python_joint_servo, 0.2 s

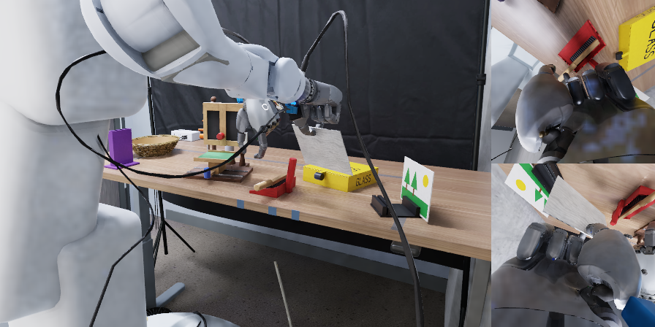R joints -130 -20 21 -158 -63 -17 5, 316 -314 201, 45 4 -89, -79 48 -38, 0, tips -40 -161 228, -38 -166 228, -20 -146 137, 1 -147 132, 19 -153 122. L joints -7 20 79 -95 34 -42 -51, 347 -119 121, 6 26 -96, 3 -96 -26, 26, tips -35 152 232, -33 185 232, -8 146 136, 12 148 131, 31 154 121. Camera -554 -615 336, 85 48 -23, 50 -87 1
right.servo_j([-2.264, -0.342, 0.362, -2.751, -1.094, -0.304, 0.094])
right.gripper.move(0.000)
right.move_thumb(-0.040, -0.161, 0.228)
right.move_index(-0.038, -0.166, 0.228)
right.move_middle(-0.020, -0.146, 0.137)
right.move_ring(0.001, -0.147, 0.132)
right.move_little(0.019, -0.153, 0.122)
left.servo_j([-0.115, 0.348, 1.379, -1.651, 0.591, -0.740, -0.883])
left.gripper.move(0.026)
left.move_thumb(-0.035, 0.152, 0.232)
left.move_index(-0.033, 0.185, 0.232)
left.move_middle(-0.008, 0.146, 0.136)
left.move_ring(0.012, 0.148, 0.131)
left.move_little(0.031, 0.154, 0.121)

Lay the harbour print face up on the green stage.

right.servo_j([-2.302, -0.366, 0.290, -2.750, -1.194, -0.270, 0.029])
left.servo_j([-0.146, 0.414, 1.356, -1.635, 0.456, -0.779, -0.910])
left.gripper.move(0.029)
left.move_thumb(-0.034, 0.152, 0.232)
